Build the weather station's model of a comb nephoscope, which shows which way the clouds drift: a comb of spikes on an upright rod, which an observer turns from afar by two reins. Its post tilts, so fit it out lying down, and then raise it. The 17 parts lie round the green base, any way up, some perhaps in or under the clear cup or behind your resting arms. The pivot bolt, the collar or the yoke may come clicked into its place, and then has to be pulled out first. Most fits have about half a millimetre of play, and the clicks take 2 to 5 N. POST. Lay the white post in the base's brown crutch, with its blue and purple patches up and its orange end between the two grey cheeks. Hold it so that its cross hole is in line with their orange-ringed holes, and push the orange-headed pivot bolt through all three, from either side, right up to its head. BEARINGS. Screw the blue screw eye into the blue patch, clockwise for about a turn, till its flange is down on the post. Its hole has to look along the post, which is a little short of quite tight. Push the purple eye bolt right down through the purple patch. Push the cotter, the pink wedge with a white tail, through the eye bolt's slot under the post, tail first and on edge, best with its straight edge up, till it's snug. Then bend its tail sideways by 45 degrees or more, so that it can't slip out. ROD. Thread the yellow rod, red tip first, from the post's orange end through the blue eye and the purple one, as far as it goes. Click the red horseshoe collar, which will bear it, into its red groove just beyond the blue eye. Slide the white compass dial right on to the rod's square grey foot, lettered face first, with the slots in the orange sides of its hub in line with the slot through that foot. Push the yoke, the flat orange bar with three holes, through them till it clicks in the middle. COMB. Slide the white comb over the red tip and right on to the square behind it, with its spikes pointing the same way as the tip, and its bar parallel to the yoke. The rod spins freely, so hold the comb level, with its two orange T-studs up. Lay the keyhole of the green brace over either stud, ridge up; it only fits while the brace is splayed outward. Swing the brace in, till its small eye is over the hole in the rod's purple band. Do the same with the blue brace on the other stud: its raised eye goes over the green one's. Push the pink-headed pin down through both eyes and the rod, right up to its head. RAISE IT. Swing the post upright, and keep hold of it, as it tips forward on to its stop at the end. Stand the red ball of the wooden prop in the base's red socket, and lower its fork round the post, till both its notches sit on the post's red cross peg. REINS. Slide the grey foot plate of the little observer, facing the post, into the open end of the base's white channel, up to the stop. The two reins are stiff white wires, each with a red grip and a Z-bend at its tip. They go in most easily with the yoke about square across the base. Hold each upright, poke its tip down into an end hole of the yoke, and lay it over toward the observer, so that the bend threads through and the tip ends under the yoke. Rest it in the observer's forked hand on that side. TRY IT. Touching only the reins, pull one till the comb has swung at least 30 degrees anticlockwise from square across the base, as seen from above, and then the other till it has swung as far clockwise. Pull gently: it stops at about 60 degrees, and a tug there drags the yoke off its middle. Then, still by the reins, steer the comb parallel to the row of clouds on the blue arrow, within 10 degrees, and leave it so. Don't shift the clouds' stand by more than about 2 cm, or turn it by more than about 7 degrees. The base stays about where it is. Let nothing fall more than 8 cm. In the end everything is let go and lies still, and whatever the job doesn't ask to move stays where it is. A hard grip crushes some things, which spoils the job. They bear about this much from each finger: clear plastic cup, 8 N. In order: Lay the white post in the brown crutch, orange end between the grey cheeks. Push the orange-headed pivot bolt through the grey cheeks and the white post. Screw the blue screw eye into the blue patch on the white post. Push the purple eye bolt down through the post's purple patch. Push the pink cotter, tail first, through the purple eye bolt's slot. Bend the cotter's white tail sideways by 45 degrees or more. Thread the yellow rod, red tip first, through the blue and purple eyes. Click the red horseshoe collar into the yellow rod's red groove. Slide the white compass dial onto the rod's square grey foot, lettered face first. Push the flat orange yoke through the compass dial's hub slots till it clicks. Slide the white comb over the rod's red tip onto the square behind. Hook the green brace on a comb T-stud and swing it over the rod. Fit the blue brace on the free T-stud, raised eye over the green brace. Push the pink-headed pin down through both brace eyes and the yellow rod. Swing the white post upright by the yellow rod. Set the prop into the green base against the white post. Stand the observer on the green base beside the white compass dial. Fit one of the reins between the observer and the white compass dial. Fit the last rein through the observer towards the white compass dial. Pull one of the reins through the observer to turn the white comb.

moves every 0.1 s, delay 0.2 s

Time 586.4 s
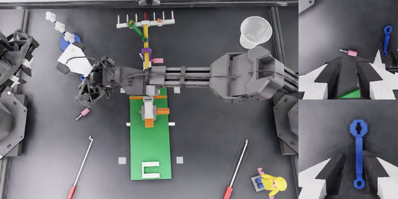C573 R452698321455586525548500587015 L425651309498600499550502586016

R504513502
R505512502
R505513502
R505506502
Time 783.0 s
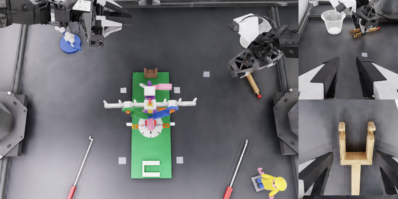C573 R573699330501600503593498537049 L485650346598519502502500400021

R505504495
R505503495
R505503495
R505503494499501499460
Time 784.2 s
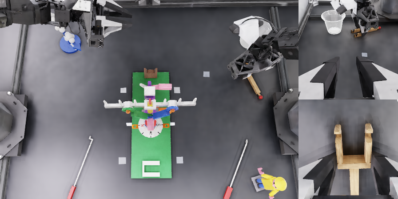C573 R575700328503600502593497537036 L485650346598519502502500400021

R495474504
R494475505502500502490
R494482505
R493489505502500502490
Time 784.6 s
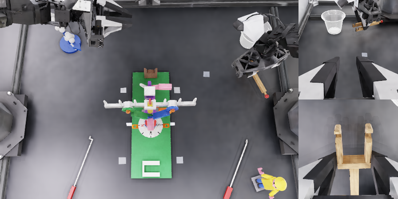C573 R576693327504600501593496537036 L485650346598519502502500400021

R493493505
R493494505502499503490
R493494505502500503490
R493495505
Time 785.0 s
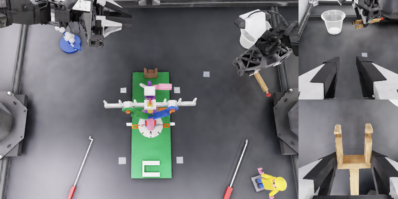C573 R576691327504600501593496537036 L485650346598519502502500400021

R495496504
R496497503
R498499501
hold
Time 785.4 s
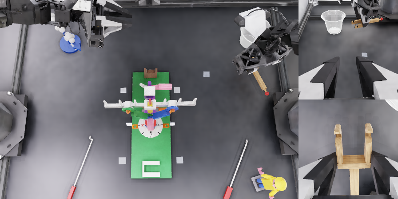C573 R575690328503600502593497536036 L485650346598519502502500400021

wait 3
R494492497505497504490 L507495511496494500500
R488484495511495508490 L514492522492488500500
R485479492515493510490 L519488530490484499500
R486479491516493510490 L521487531488483498500
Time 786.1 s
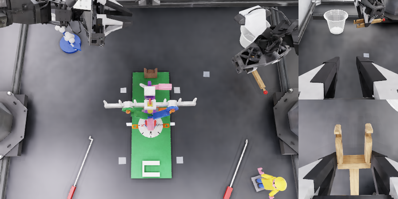C573 R573687329498600507593499538036 L486649348598519506507497400021

R486480492517492510490 L520486530487483498500
R486480493517492510490 L519487528486483497500
R486480493517492510490 L517487526486484497500
R486480493517492510490 L517487523486484496500
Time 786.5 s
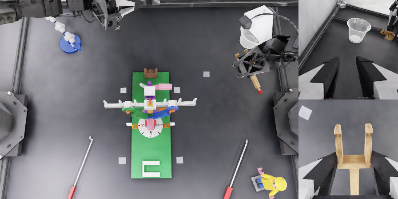C573 R567679327483595527589503546036 L493645359595520524528482406021

R486481493517492510490 L516488520486485496500
R486480493517491510490 L515487518485485496500
R486480493517491509490 L514488517484486496500
R485480494517491509490 L513489515484486496500
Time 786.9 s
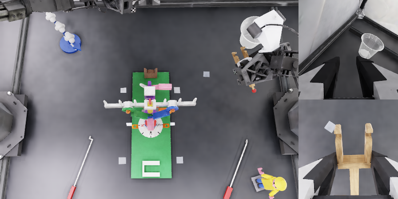C573 R561671324466584543584506554036 L498642366589523539545464418021

R485480494517491509490 L513489512485487496500
R485481495518491509490 L513490508485488495500
R485480495519492509490 L513490506484488495500
R485480495519492508490 L513491504483488495500
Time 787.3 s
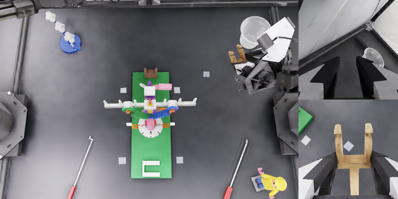C573 R554662322450567554577506564036 L503640371583528549556446437021

R484479495519492509490 L513491501483489495500
R484479496519492509490 L513493500483490496500
R484479496520492509490 L513493497483490496500
R484479496520493509490 L513494495483491496500
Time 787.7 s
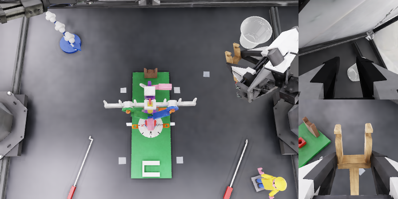C573 R548654319436547561570503571036 L507638372576535555560430461021

R484479495520493509490 L512494492483491496500
R484478495520493509490 L513494490482491496500
R483478494520493510490 L513494488482492496500
R483479493520493510490 L513494485482493496500
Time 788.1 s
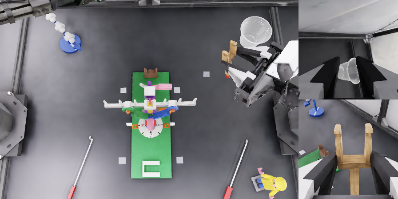C573 R542645317425524562563497578036 L511638370571545555560421487021

R483479493520492510490 L513495482481493497500
R483479492520492510490 L513494481481493497500
R484479493520493510490 L514495477481494497500
R484479494520494510490 L513495476481494498500
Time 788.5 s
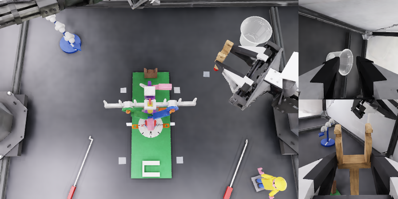C573 R535636314417499556556489582036 L515638365567556550557419514021

R490487497513496506490 L513494473481494498500
R496495500506499503490 L513493471481495499500
R498499502 L512492468481496499500
R499501502 L512493466480496500500
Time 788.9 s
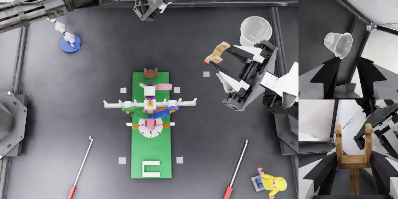C573 R531630312414481548551479583036 L519638357564566540552425540021

R499502502 L510492464480496501500
R499501502 L510492462480497501500
R499501502 L509490460480498501500
R500500502 L508489458480499502500
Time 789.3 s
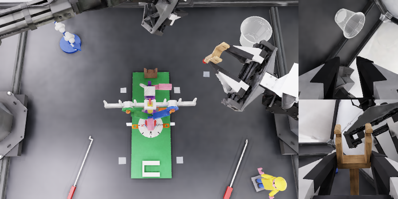C573 R531630312414480548551479583036 L523637345561575525550439562021

L505491472487499502500
L503489474489500502500
L502490475488500502500
L502490473488500502500
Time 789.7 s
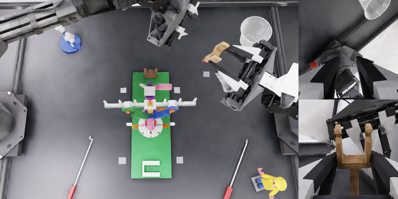C573 R531630312415480548552478583036 L526636332559581509550456575021

L502491480493500501500
L501492483495500501500
L500492485495500501500
L500492486495501501500
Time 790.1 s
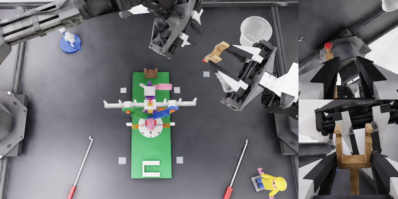C573 R530630312415480548552479583036 L526634325556583499550467580021

L500492488495501501500
L500492490496500500500
L500492491497500500500
L500493491497500500500
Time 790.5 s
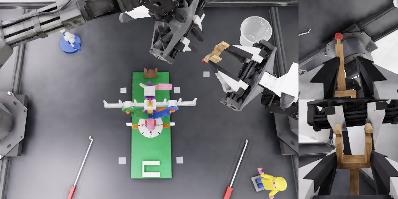C573 R530630312415480548552479583036 L526633320554584493551474582021

L500492490497500500500
L500493492
L500494494
L500494498
